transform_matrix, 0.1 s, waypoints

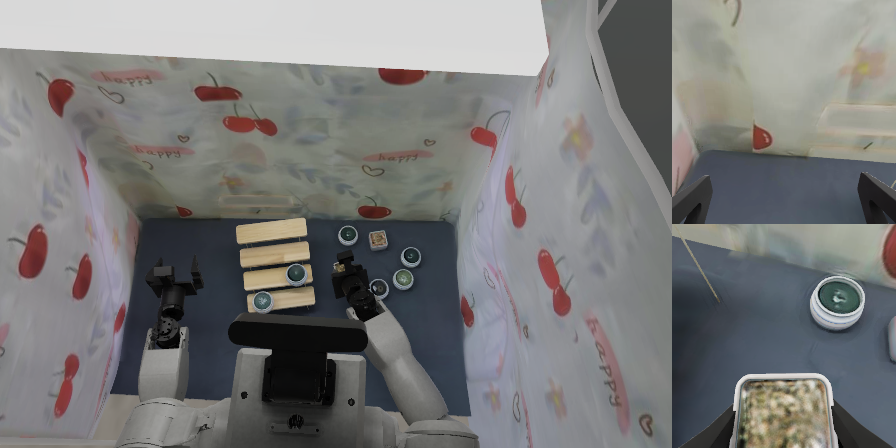R 498 -55 101, 70 28 -65, 36 -93 -1, 47. L 445 388 248, 97 13 -20, 13 -99 1, 89. Camera 15 -48 1486, 41 1 -91, 6 -100 1
right matrix: 0.612 0.363 0.703 0.498 0.228 -0.932 0.282 -0.055 0.757 -0.012 -0.653 0.101; gripper: 0.047
left matrix: 0.202 0.132 0.970 0.445 0.034 -0.991 0.128 0.388 0.979 0.007 -0.204 0.248; gripper: 0.089

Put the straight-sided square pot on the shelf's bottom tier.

right matrix: 0.607 0.378 0.699 0.477 0.240 -0.926 0.292 -0.053 0.758 -0.010 -0.653 0.116; gripper: 0.002
left matrix: 0.198 0.129 0.972 0.445 0.034 -0.992 0.125 0.388 0.980 0.009 -0.201 0.248; gripper: 0.090
